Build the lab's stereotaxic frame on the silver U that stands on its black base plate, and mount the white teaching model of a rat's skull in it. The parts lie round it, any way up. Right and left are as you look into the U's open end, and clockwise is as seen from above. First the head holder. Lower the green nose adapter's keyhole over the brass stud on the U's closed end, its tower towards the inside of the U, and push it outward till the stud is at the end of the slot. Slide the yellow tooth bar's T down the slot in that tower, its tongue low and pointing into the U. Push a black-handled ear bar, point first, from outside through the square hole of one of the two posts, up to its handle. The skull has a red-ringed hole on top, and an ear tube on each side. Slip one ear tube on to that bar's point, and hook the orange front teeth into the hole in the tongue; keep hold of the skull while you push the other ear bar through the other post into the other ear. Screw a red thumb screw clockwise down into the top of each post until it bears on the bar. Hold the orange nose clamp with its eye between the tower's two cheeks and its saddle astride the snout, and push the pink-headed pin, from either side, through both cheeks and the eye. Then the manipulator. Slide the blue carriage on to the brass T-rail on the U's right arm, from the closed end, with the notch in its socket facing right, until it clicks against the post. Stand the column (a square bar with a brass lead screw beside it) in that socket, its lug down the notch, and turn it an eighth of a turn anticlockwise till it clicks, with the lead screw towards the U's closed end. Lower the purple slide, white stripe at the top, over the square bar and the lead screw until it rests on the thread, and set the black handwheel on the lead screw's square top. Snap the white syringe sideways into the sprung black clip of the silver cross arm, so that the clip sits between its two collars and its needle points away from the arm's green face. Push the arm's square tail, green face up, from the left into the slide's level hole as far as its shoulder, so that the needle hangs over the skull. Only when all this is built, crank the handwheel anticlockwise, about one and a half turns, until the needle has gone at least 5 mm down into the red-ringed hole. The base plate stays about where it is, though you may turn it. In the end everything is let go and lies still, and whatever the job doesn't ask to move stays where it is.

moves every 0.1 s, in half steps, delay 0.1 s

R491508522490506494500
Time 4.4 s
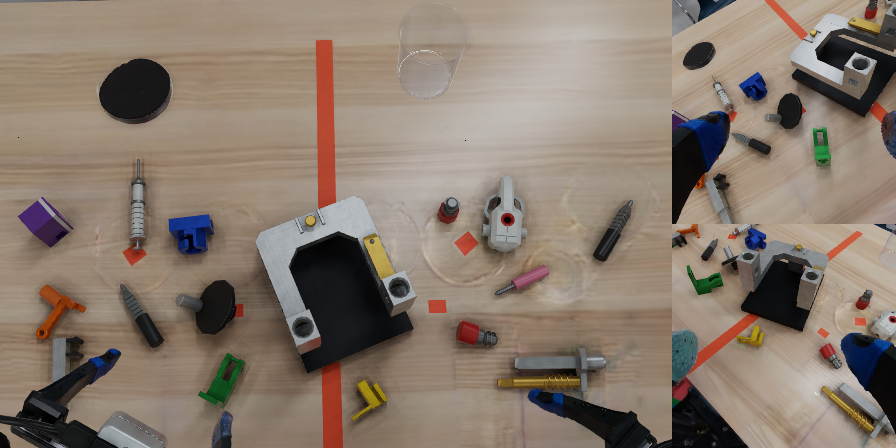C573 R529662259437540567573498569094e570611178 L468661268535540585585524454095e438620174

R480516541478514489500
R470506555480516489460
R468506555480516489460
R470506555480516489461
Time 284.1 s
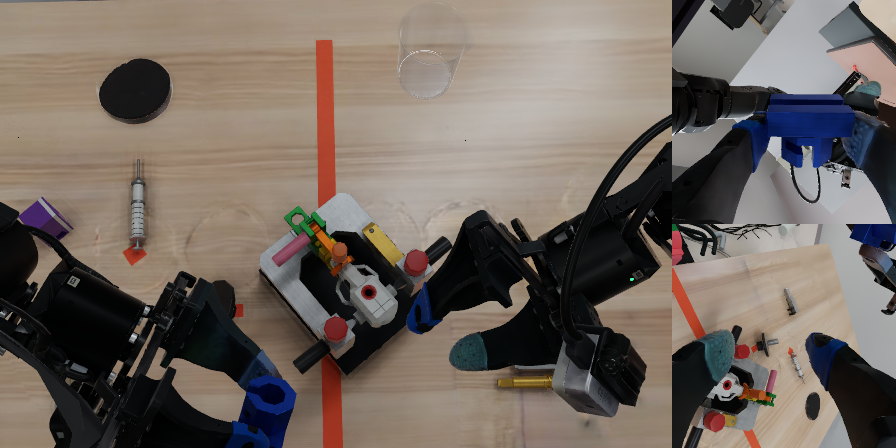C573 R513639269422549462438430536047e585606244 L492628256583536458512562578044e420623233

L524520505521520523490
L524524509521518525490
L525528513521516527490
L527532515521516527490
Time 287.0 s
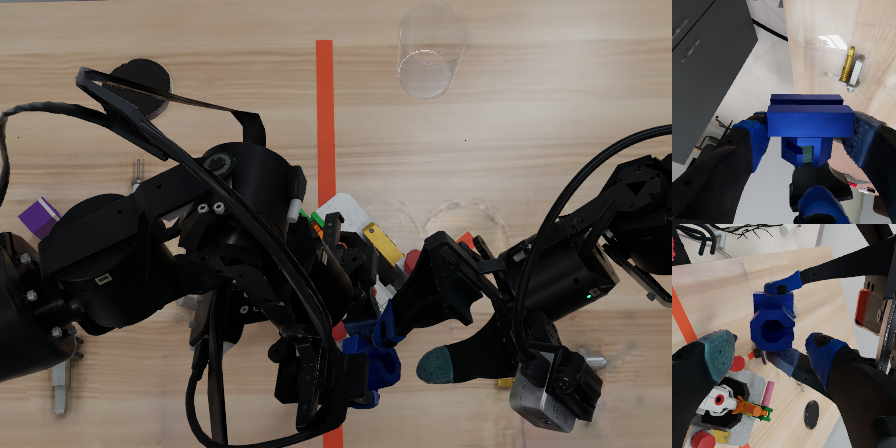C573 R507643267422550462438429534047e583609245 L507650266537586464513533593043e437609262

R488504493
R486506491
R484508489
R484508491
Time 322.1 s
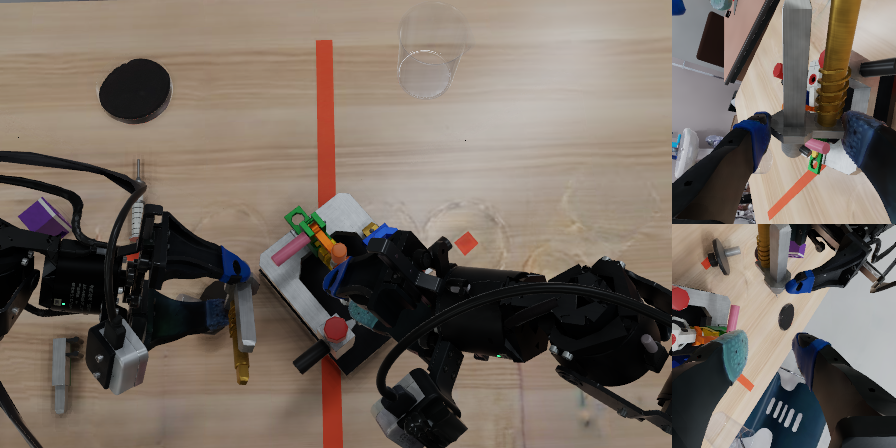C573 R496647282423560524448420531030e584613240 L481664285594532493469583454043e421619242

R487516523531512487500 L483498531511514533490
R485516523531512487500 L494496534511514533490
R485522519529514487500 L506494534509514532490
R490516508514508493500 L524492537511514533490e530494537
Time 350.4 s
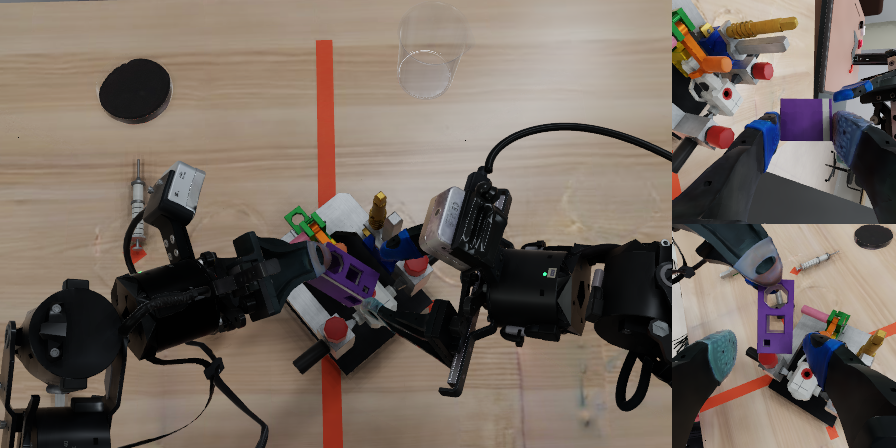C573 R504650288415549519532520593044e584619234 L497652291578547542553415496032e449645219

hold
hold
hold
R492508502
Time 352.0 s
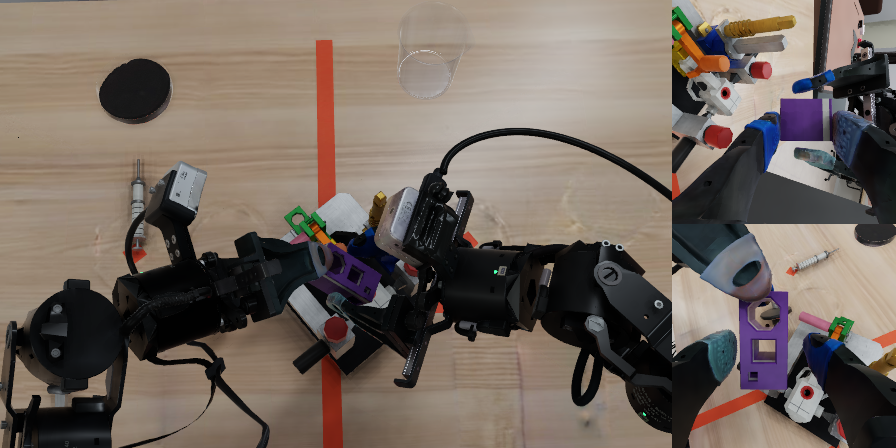C573 R498656290416550520534520592044e579623238 L498652290578547542553415496032e449645219

R488500497500498500460
R492498500500500500471
R494498502500500500475
R494498502500500500475
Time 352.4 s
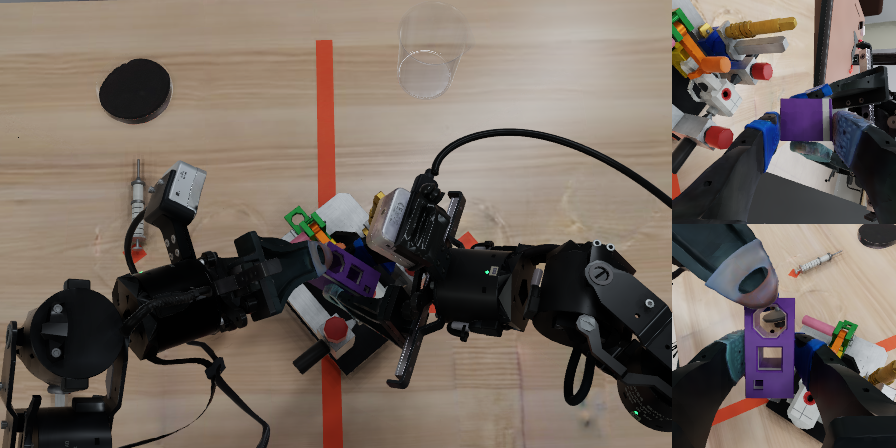C573 R496657290415549520533521592026e578623238 L498652291578547542553415496032e449645219

R494498502500500500475
R494498502
R496498502
hold
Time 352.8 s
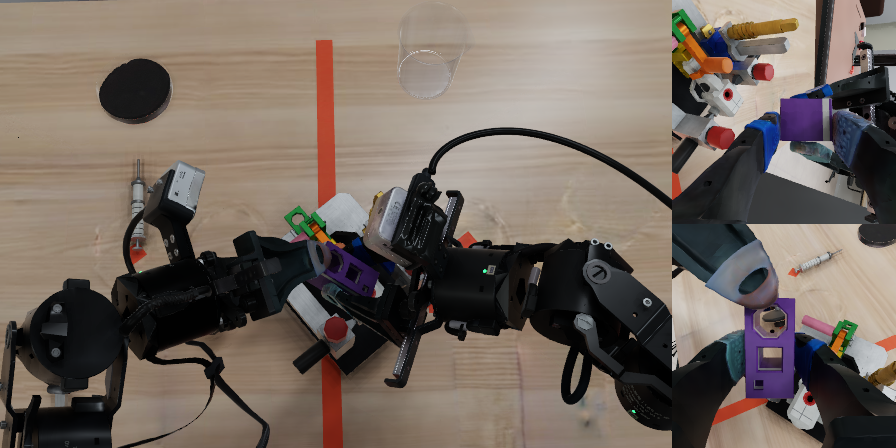C573 R496657290416550520534520592026e578623239 L497652291577547543554416496032e449645219

hold
L500500500500500500518
L496500504500498500518
L496500504500498500515
R502502496 L492502508
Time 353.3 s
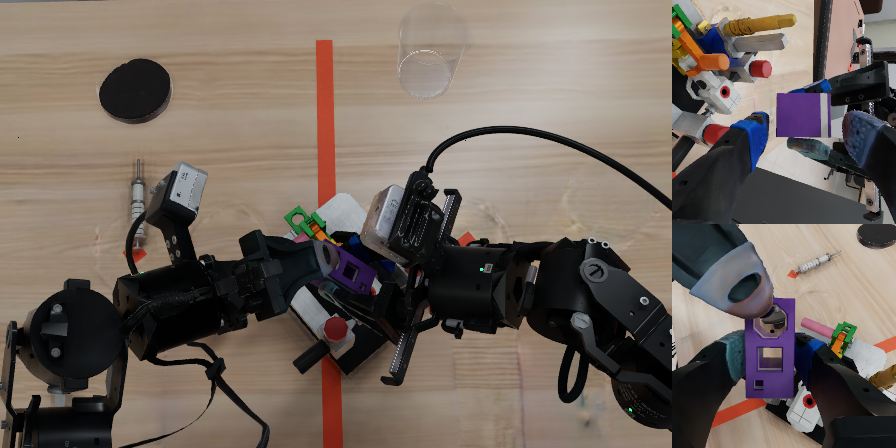C573 R496656290416550520534520592026e578624239 L498652290578547542553415496047e449645219

R502502498 L476494501
L460488494500494504500
L452484490502494504500
L454484488500494504500
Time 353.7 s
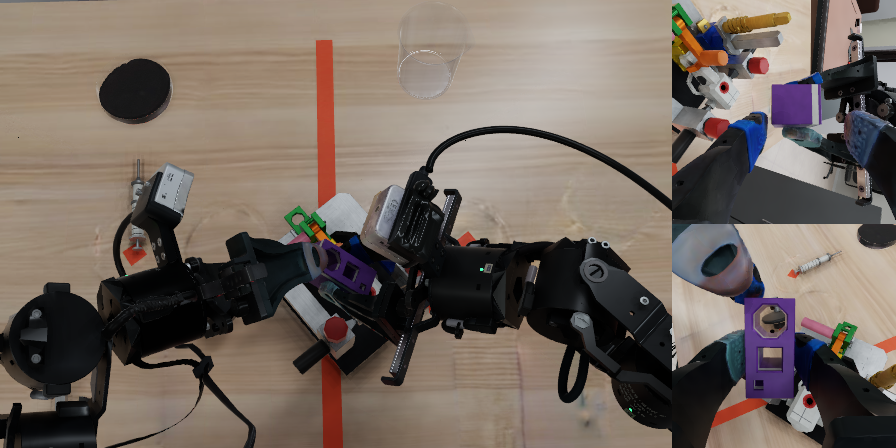C573 R496657290416550520534520592026e578624239 L495649289578546542552415496048e448645218

R512500511498508490490 L462496490514496507500
R519498523495518480490 L472506495530498511500
R521492527495522476490 L476512493532498511522
R521492527495520476490 L474512491532498511522
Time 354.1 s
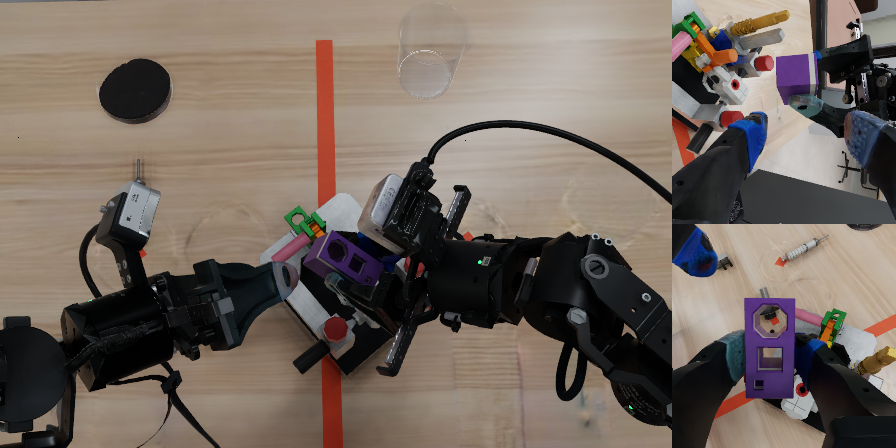C573 R498658293423558525543520588026e578623240 L490648286578543546555418484052e445644212

R521492529495520476490 L474512493534498512512
R521490531495520478490 L474514491533498514500
R513488527495518480490 L474512491532496511500
R515490527495520478490 L474512491532498511500e514494459
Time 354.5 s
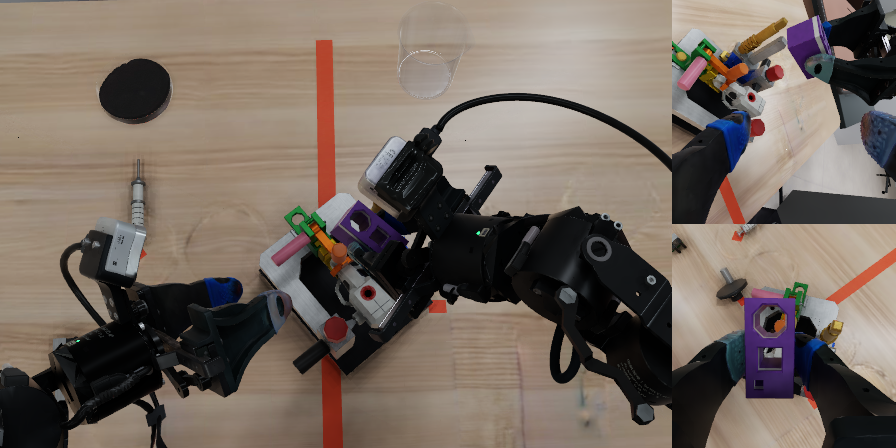C573 R504657299439572533559514579026e577621244 L487649283576535555559428464069e445643203

R515490527495520476490 L476512491532498511500e514492463
R515492525495520476490 L476510493532496509500
R513494525495518480490 L476514489532498511500
R515498525495516480490 L476514491530498509500
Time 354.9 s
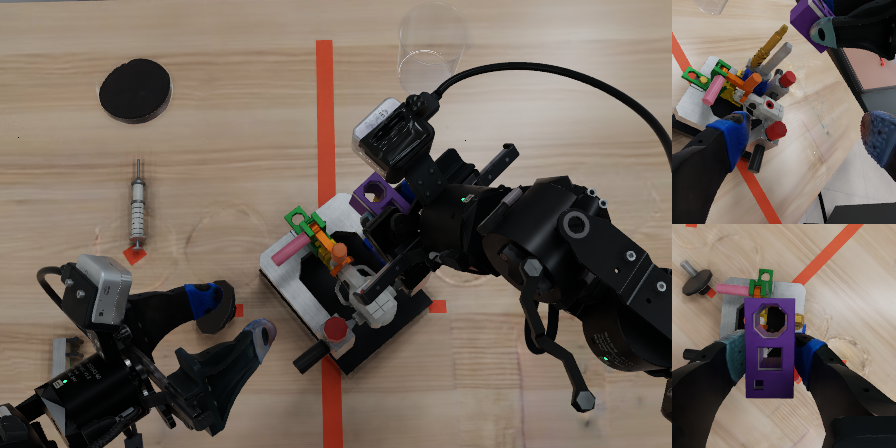C573 R509656304457582537572506569026e573620250 L484650280574527561564444447069e446641196

R509498516497510488490 L484512495516498505500
R500506508 L484510497514496505500e475484485
R500516502500502498490 L484506497518498507500e469482483
R498518500 L486514489516502509500
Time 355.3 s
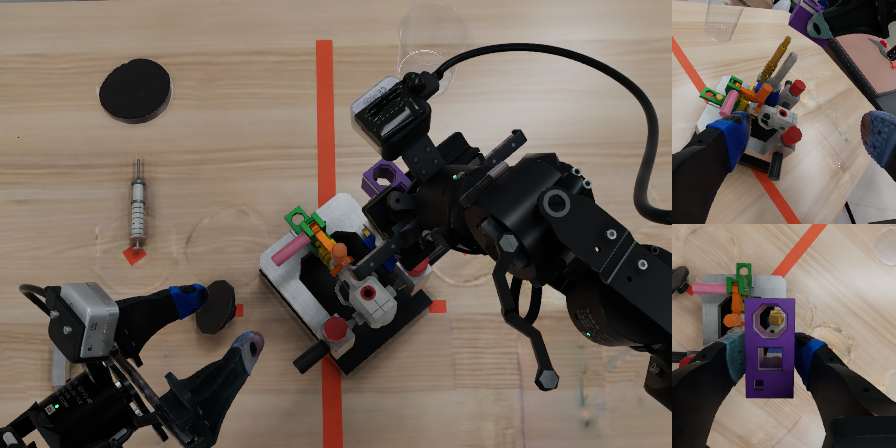C573 R511656307466586538577502564026e571620253 L481651280573520565566455440069e446639193

R496516498 L488510493514500505500
R496510498498500498490 L486510493516498505500e456476490
R496506498 L486512491518500509500
R496502498 L486514489518502509500
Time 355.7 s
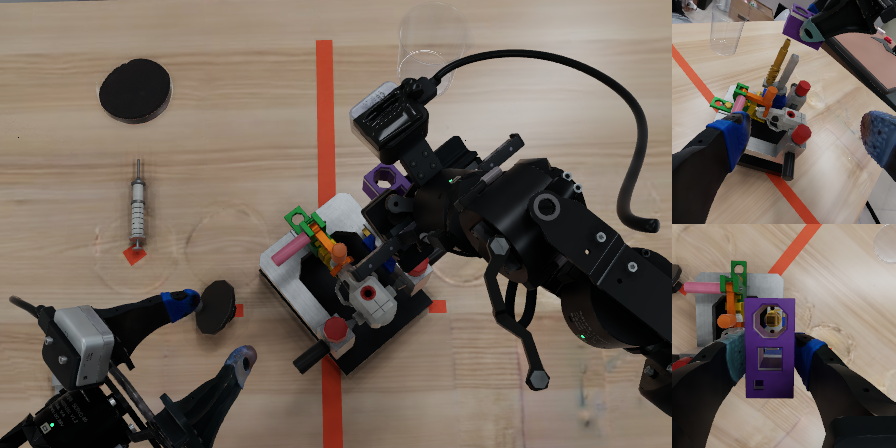C573 R511659307467586538577501564026e570620253 L479651278573514567567465434069e440636191

L490508494512500505500e470482499
L494508496
L494504500
L494504502
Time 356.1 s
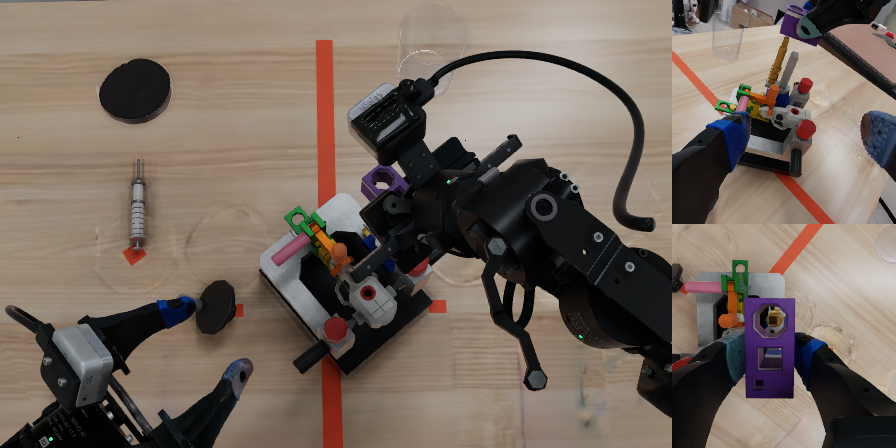C573 R511659307467587538577501564026e570620253 L479652277574511567567471431069e435633190

L494502502
L494502502
L494502502
L496502502
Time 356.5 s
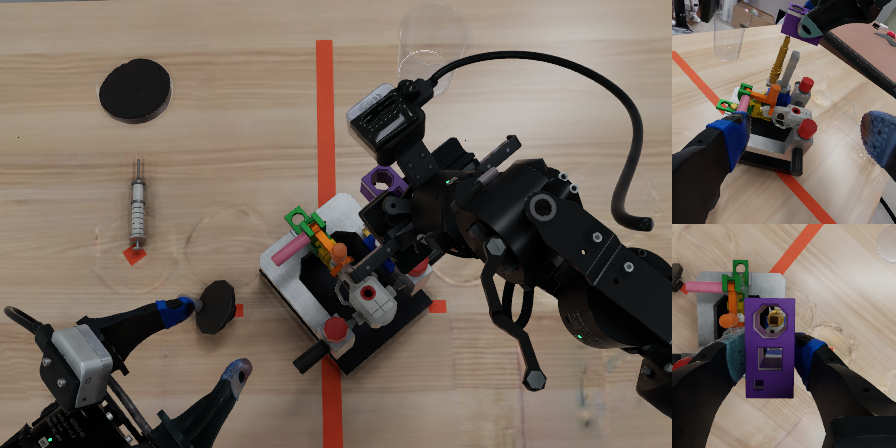C573 R511659307467587538577501564026e570620253 L479653277573511567567471432069e435633190

hold
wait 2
R500506500
R500512500
R500516500
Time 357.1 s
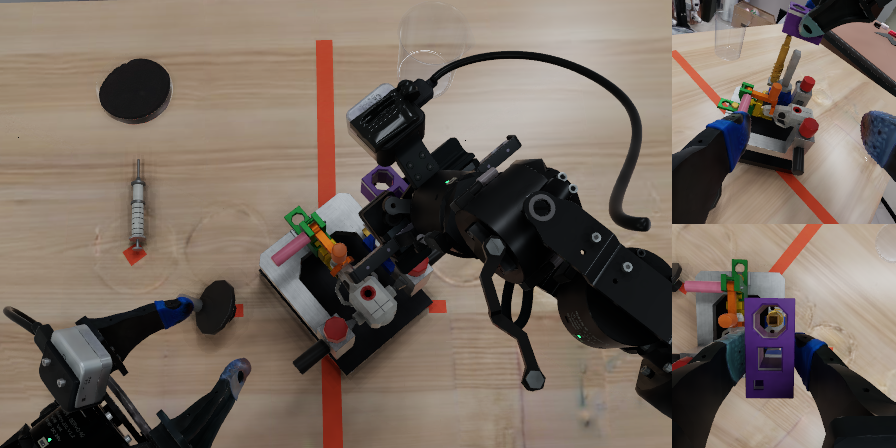C573 R511659307468587538577501564026e570620253 L478653277573511567567472432069e435633190

R498512500
R498510500
R498512500
R500516498
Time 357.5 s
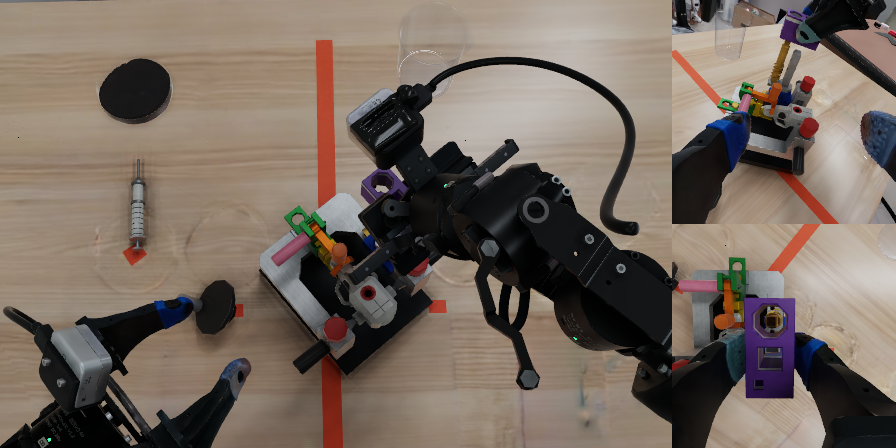C573 R511662307468587538577501563026e570621252 L478653277573511567567472432069e435633190

R500510498
R500504500
hold
hold
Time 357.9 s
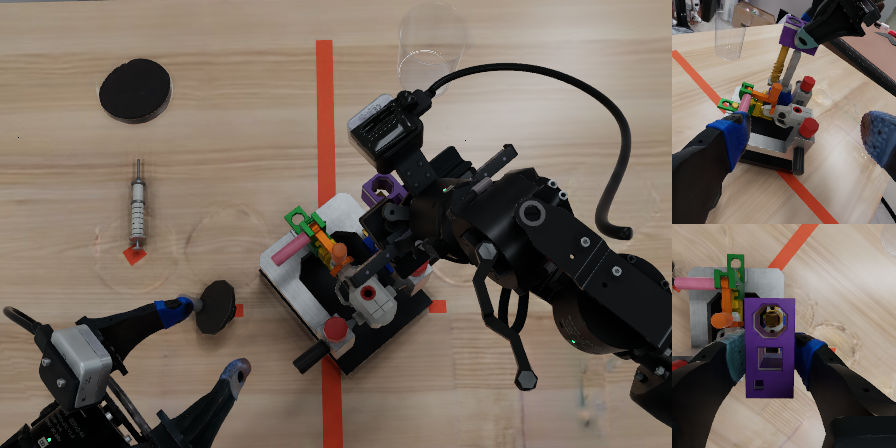C573 R511663307468587538577501563026e570622252 L478653277573511567567472432069e435633190

R498504500
R498510500500502500490
R498510496
R498508496
R500506498
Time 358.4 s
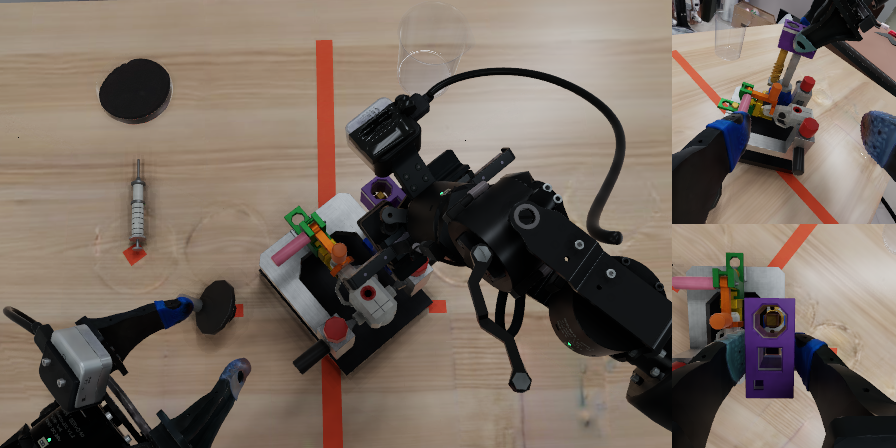C573 R511665307468587538578501563026e569622252 L478653277573511567567472432069e435633190

R500506498
R500506498
R500506500
R500508500500498500490
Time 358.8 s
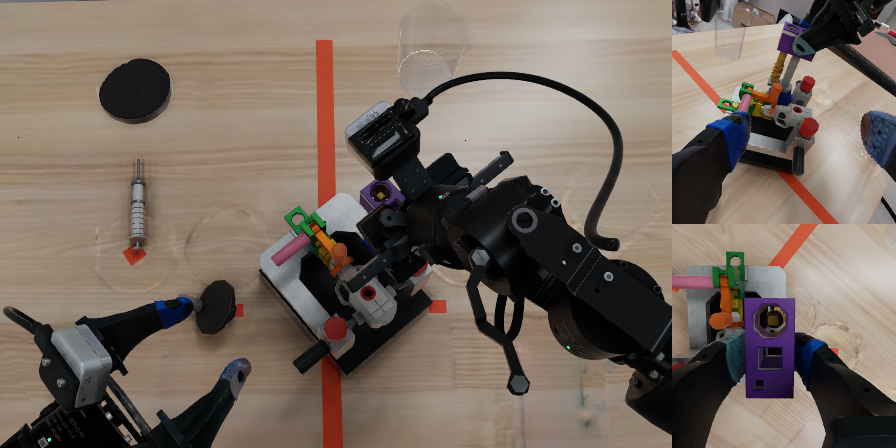C573 R511666307468587538578501563026e569623251 L478653277573511567567472432069e435633190

R500508498
R500508498
R500508498
R502506498
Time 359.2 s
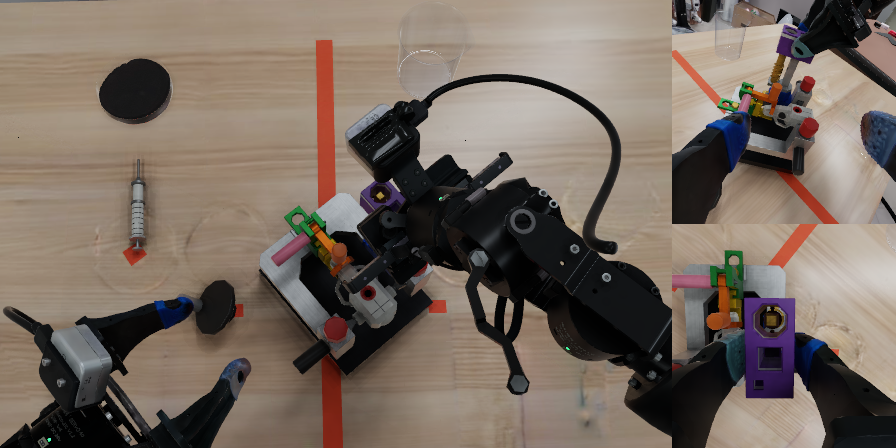C573 R511667307468587538578501563026e569623251 L478653277573511567567472432069e435633190

hold
hold
hold
R500508500
R500512502
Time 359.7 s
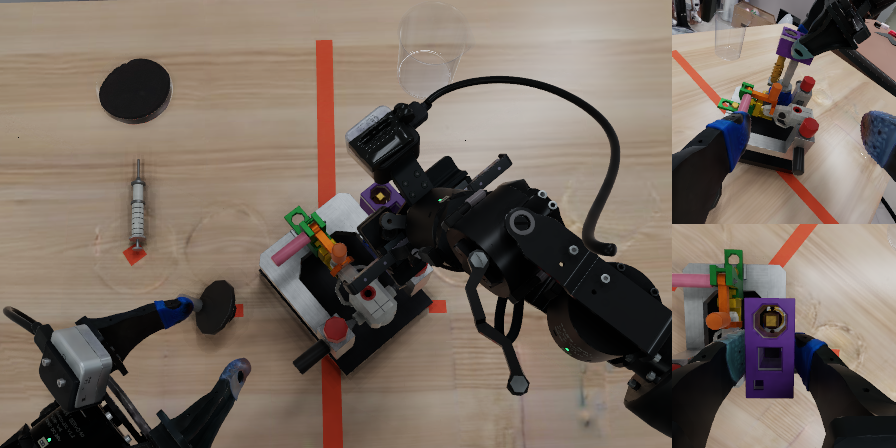C573 R511667307468587538577501563026e569623251 L478653277573511567567472432069e435633190

R500512500
R498512500
R498514502
R498512500
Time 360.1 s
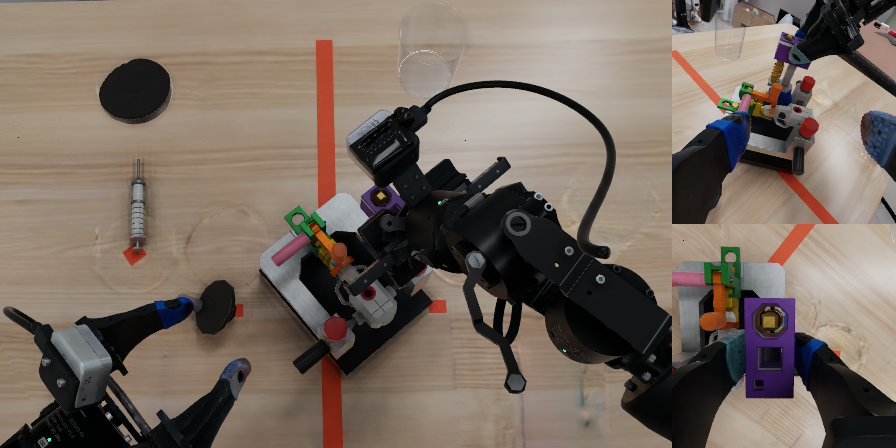C573 R511670307468587538577501563026e569624251 L478653277573511567567472432069e435633190

R498512500
R498514500
R500512500
R500508500
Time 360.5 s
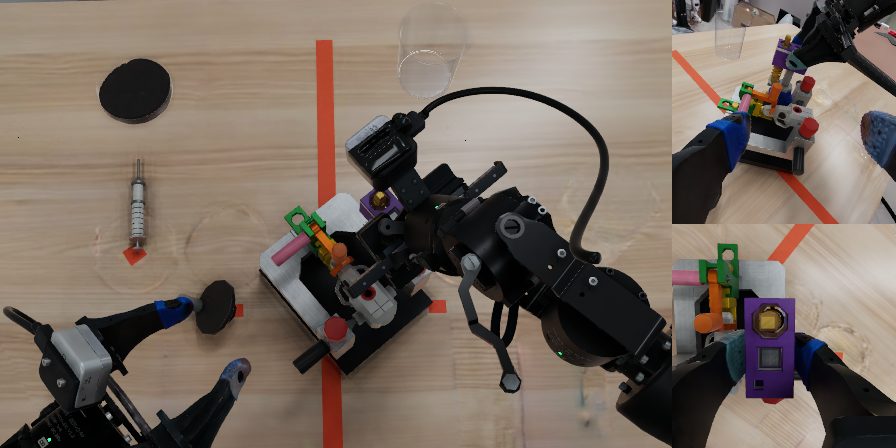C573 R511672307468587538577501563026e569624250 L478653277573511567567472432069e435633190

R498506502
R498506500
R498506500
R498506500
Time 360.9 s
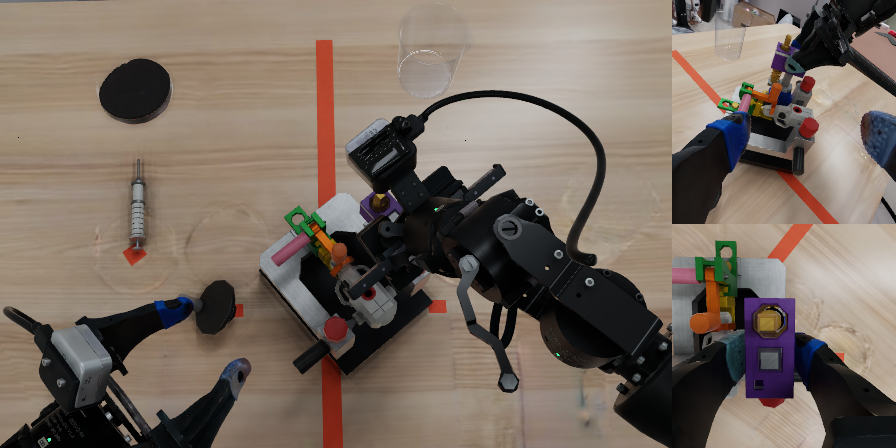C573 R511674307468587538577501563026e568625250 L478653277573511567567472432069e435633190

R500506500
R500506500
R500500500
hold
R500498500
R500496498
hold
R502498500500500500518
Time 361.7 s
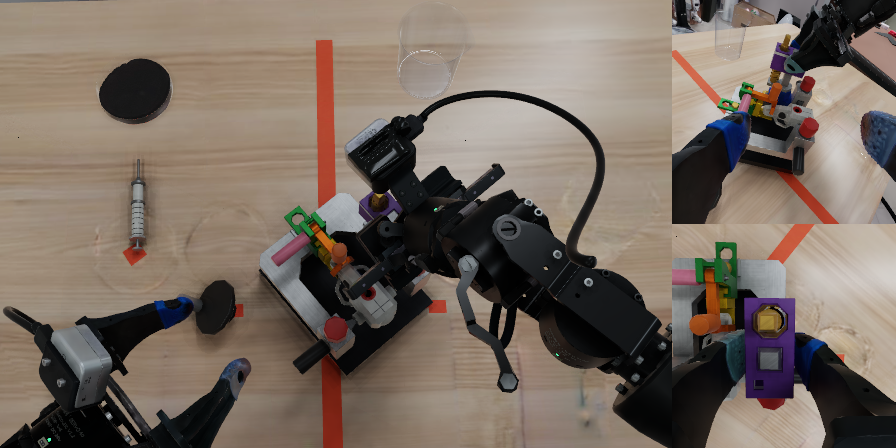C573 R511674307468587538577501563026e568625250 L478653277573511567567472432069e435633190

R502500502502500500518
R502500500500500500515
hold
R506482498
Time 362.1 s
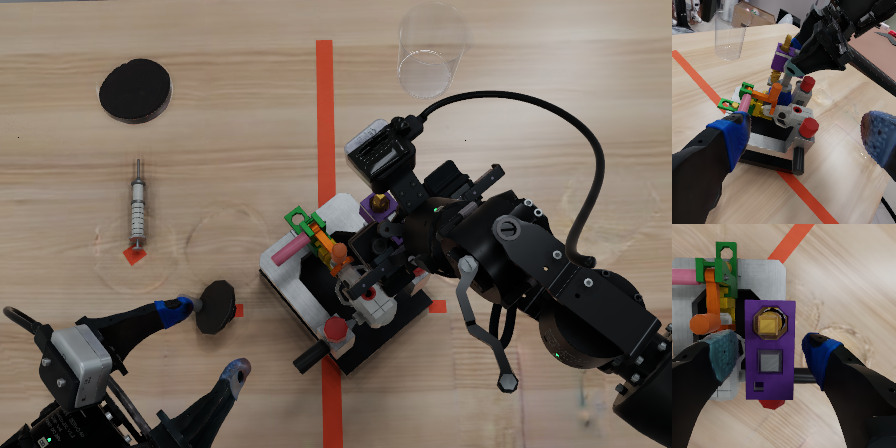C573 R511674307468587538577501564042e568625250 L478653277573511567567472432069e435633190

R510464496500502500500
R514458497
R514456501
R512458497
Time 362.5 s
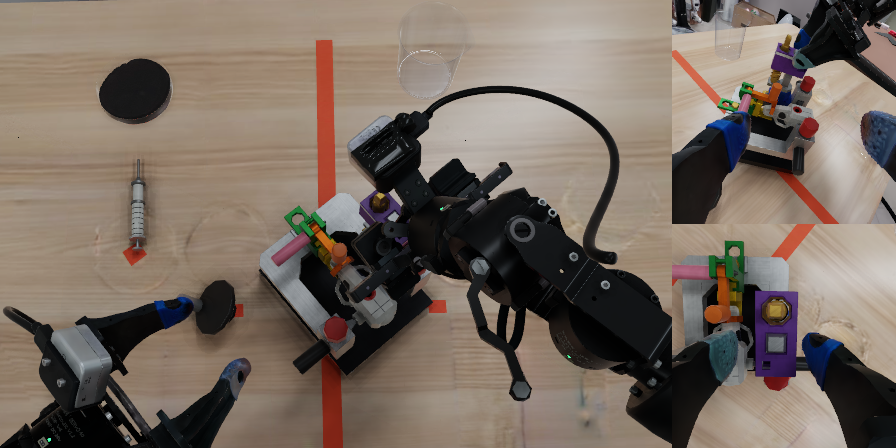C573 R511668305468587537577502564043e570623250 L478653277573511567567472432069e435633190

R512456497
R508472500
R506490504
R506498502
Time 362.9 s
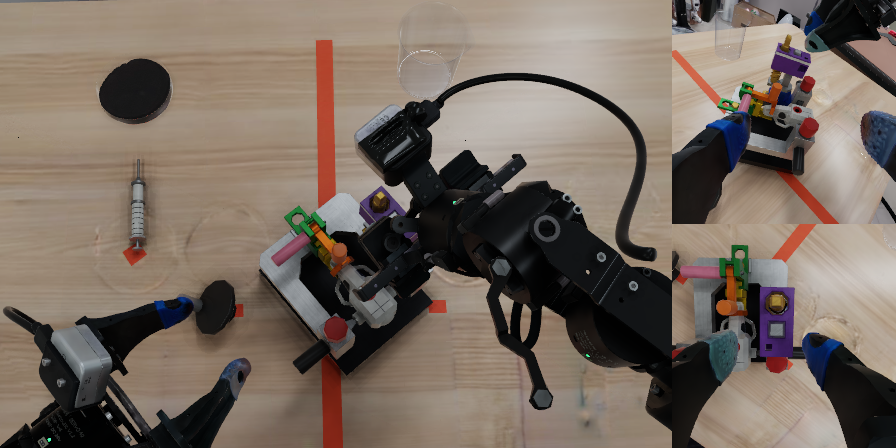C573 R512662304468587537577501564043e572621250 L478653277573511567567472432069e435633190

R504498502
R506500502
R506500502
R506500502
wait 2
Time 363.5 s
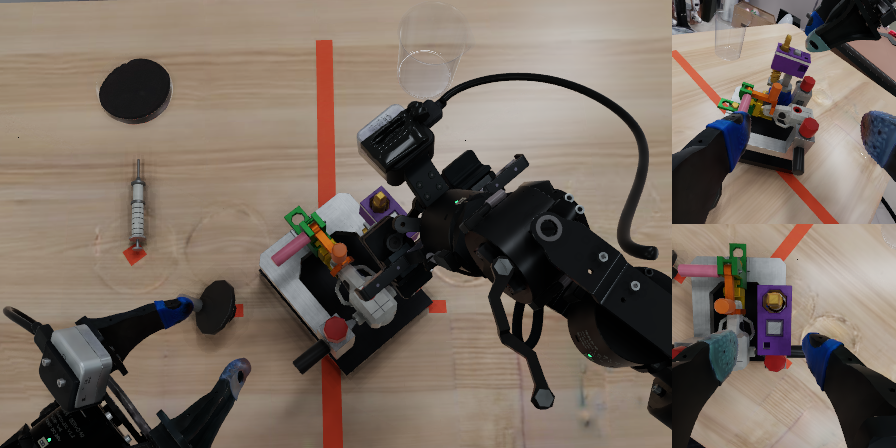C573 R513662304468587537577501564043e573621249 L478653277573511567567472432069e435633190

hold
R507492486507502512500 L496518500503496514500
R511484472513502525500 L492536500509494528500
R516486459513502529527 L490542498511492533460e492490492
R514484457513500529527 L490542498511490531460e484486493
R514484457513500529515 L494546492509494532472
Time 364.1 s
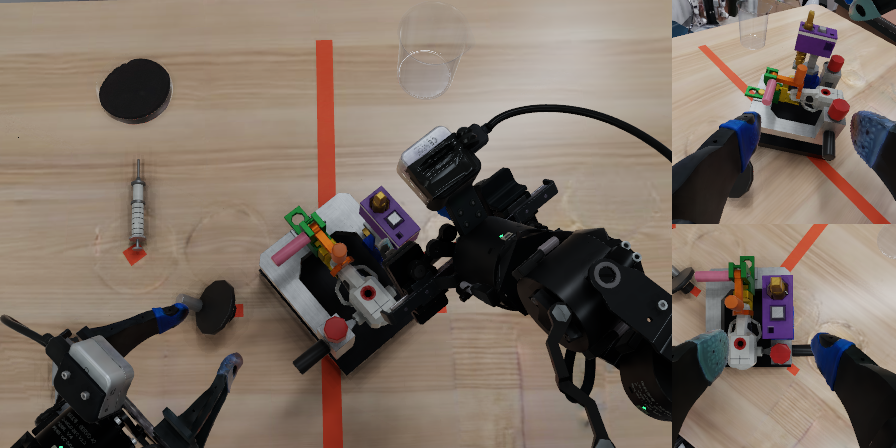C573 R516658300455577546578508562061e580619240 L476660277566521572575491434047e436633189

R514486459513502529500 L494546494509492530491
R514486457513502527500 L492544498511490531500
R514488455511500527500 L494546496509492530500e504500496
R514486457511500529500 L494544496509492530500e504502498
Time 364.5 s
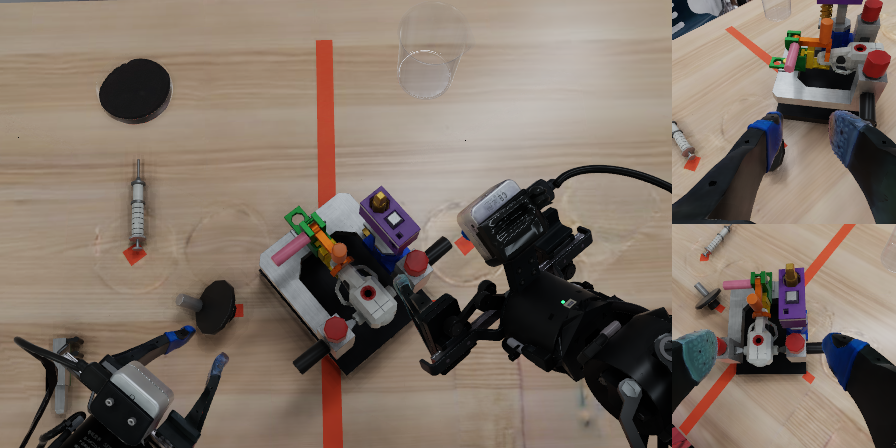C573 R519654293442560555576517562069e589612228 L474669277555530578578516439029e436632188

R516488457511502529500 L496546496509492530500
R516488457511502527500 L494544496509492530500
R516490455511502527500 L496546496509492530500
R509498468503500516500 L494544498511490531500
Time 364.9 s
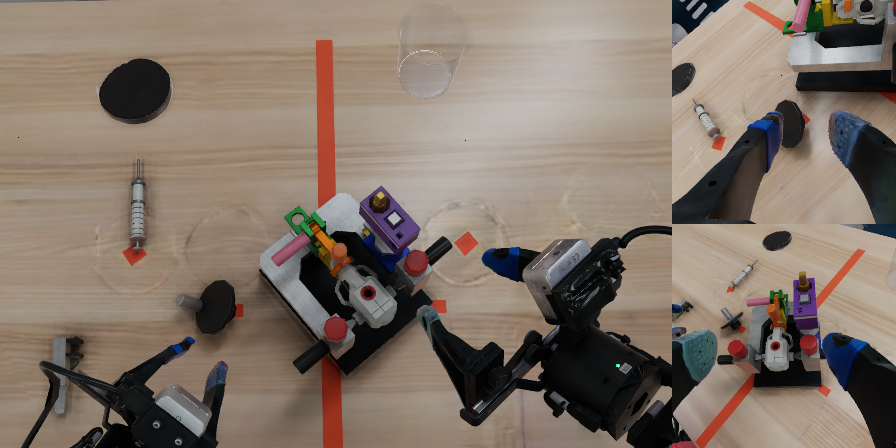C573 R522649287432540562573525564069e593602221 L471679276542537583574539445029e438633187

R503510482 L496544498511490529500
R498506494 L500526500505494516500
R500504496 L500522500503496514500
R500504496 L496522504507496516500
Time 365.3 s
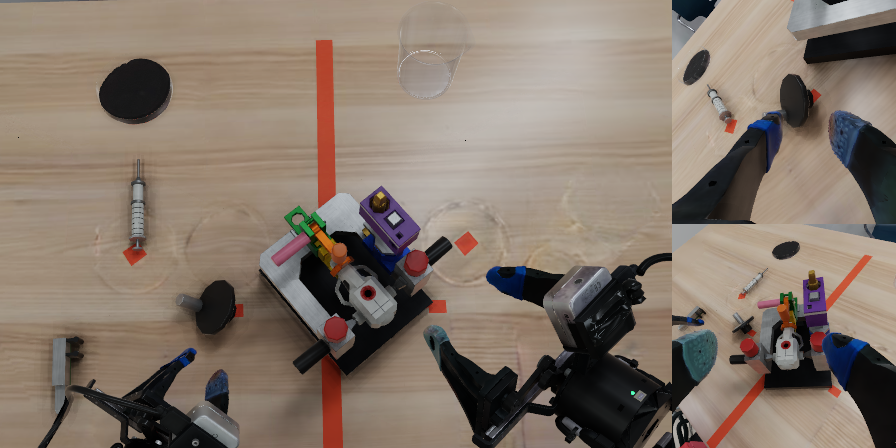C573 R522648284430536562571528564069e593599221 L470686276531538587568555452029e442635187

R500504496 L498528500503494516500
L500518500502496510500
L504512506
L504512510502498502500
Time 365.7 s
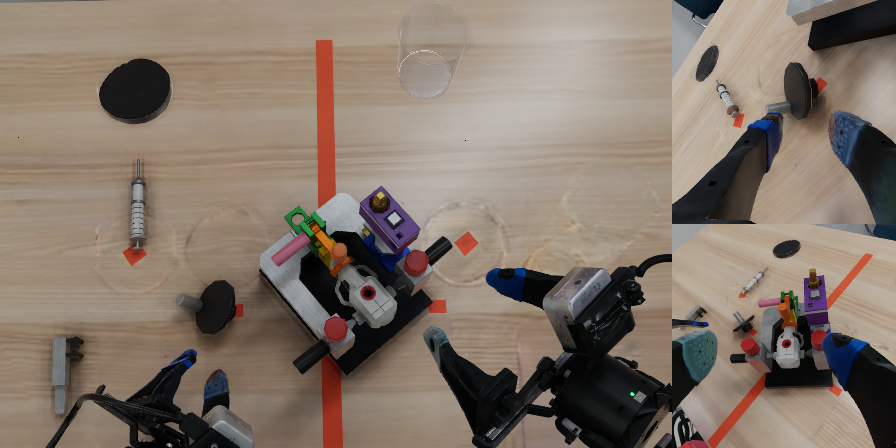C573 R522649283430536561571529564069e593599221 L469690276525538589563563455029e444636188

L505510512
L508510510502500502500
L507510512
L508506508
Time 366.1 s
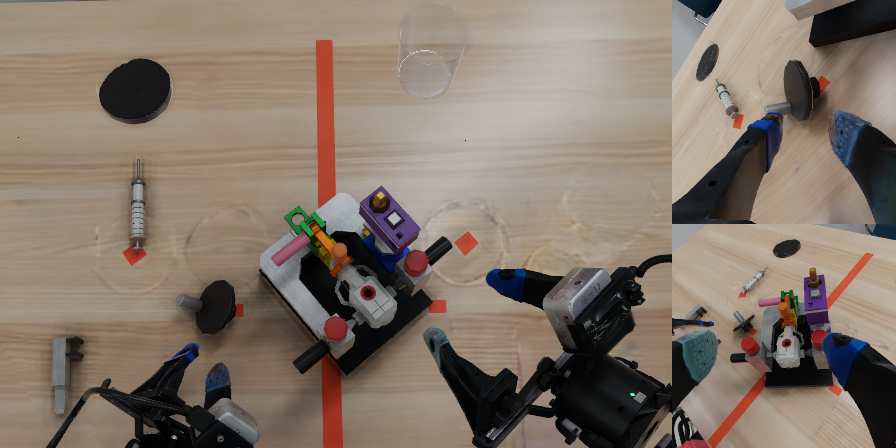C573 R522649283430537561571529564069e593599221 L469692278524538589562565456029e445638190

L504502504
L504500502
L504500502
L504498502
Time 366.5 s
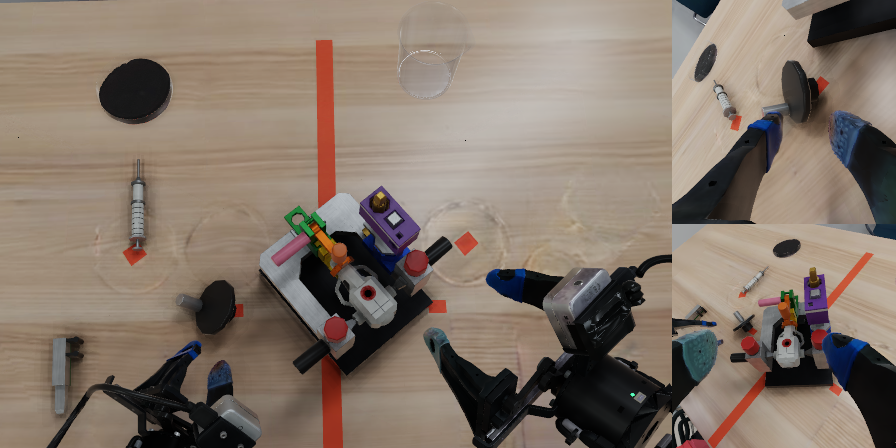C573 R523649283430537561571529564069e593599221 L470693279524538589562565456029e445638191

L504498500
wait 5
L502506506
L503510512498500502500
L503512518
L503512520498500504500
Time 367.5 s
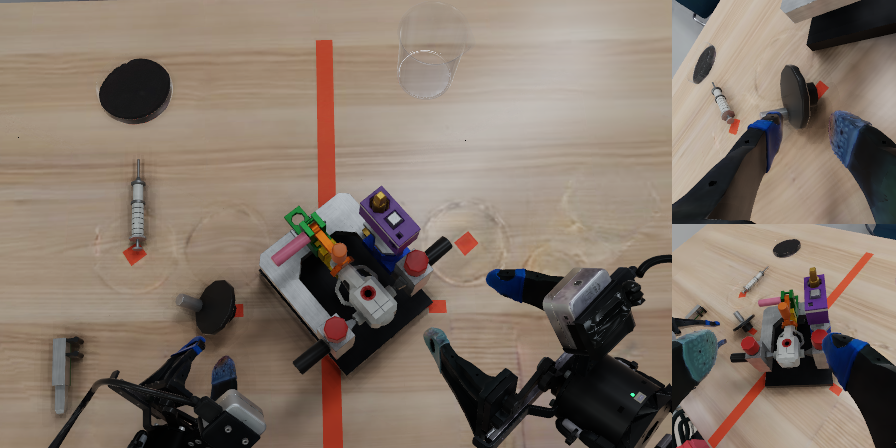C573 R523649283430537561571529564069e593599221 L470693280524538589562565456029e446639193

L505514518
L507512516500502500500
L505510514
L503508512
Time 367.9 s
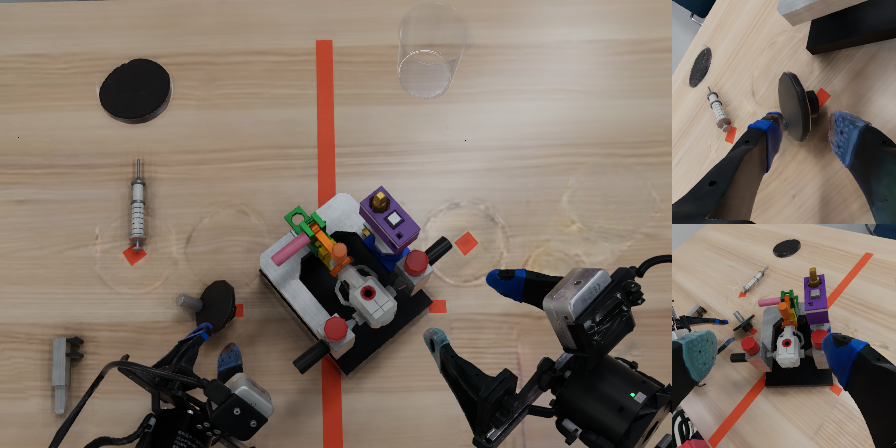C573 R523649283430537561571529564069e593599221 L471696284523539589561565456029e448641196

L503508512
L503510512
L502508510
L502504506500500500471
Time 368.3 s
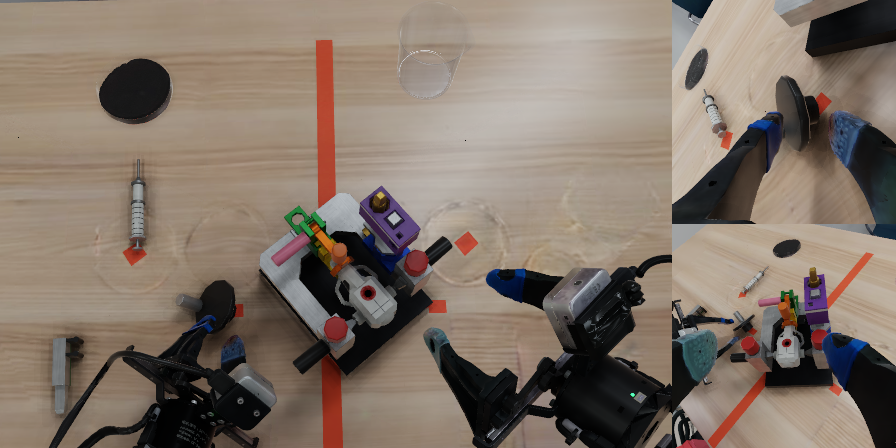C573 R523649283430537561571529564069e593599221 L472697286523539589561565455029e448642198

L502500502500500500471
L502500500500500500485
L500500500500500500491
L500502500500500500491
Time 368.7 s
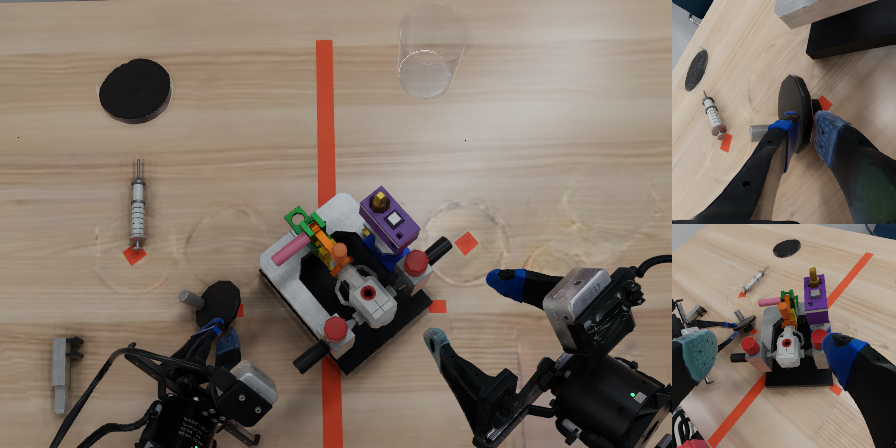C573 R523649283430537561571529564069e593598221 L472698287523539589561565456009e449642199

L500500500500500500491
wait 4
R521496487506500508500 L502470504502504502491
R541492476509500514500 L504440508504508506491
R549498472505502512500 L506428510508508506493
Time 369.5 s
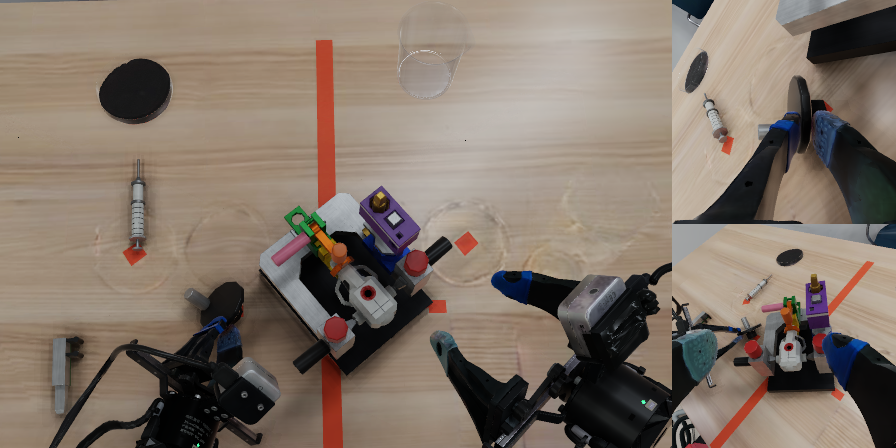C573 R525647282428531562570530565069e593596221 L473695287524539589561565455008e448642198

R551496470507500514500 L509428512512512509493
R554492466509500516500 L515430515513518513493
R549498474505500512500 L515440517512516511493
R525502487 L519440517511518513493
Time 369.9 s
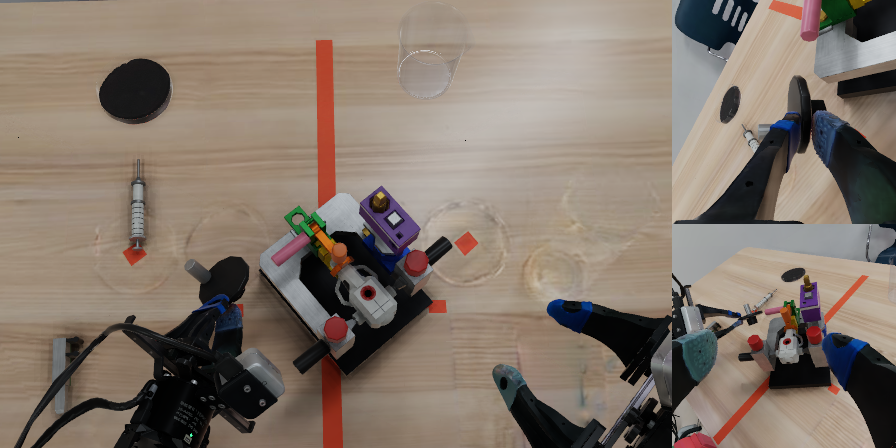C573 R535645276425518564566534567069e594589221 L475681290530535589552572454007e444640197

R508504498 L525434517513520515493
R500500500 L521444519514516511493
L527448517513516513493
L533444518515520517493
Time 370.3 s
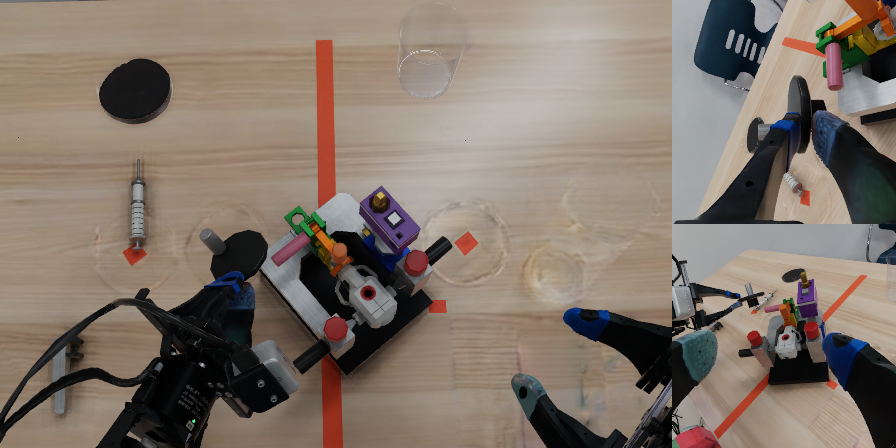C573 R537645275425517564565534567069e594588221 L480671292538532587539580454007e440640199

L527452515514516509493
L529456517514516511493
R498498500 L541454518513522517493
L529460515512516511493
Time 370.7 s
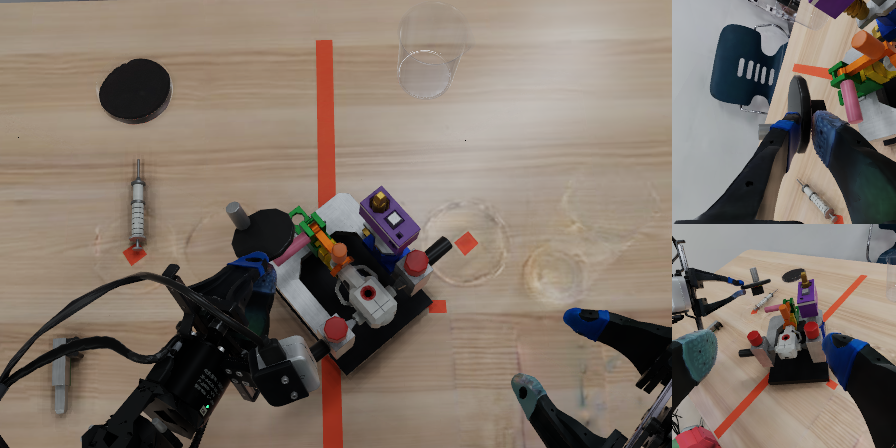C573 R537645275425517564565534567069e594588221 L487663295546529584526586456007e439640203

L533462516514514511493
L547466516515520517493
L561456521519526517493
L557462521517522515493
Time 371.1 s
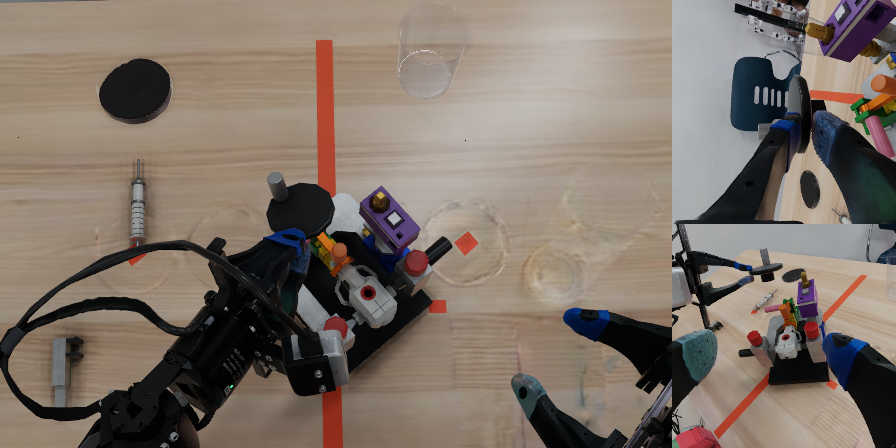C573 R537645275425517564565534567069e594588221 L495657298554527580510592462007e439641210

L544476512512516511493
L536488510508512508493
L534494508506512508493
L534492508506510506493
